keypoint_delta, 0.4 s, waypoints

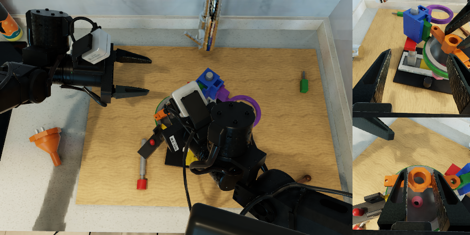R -1 496 211, -45 45 77, 86 -2 52, 25. L -64 483 271, 97 24 4, 4 1 -100, 60. Camera 706, 0 93 36, 100 0 0

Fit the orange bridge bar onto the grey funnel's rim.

R500513501512502506490502493 L500500500500500496500500505
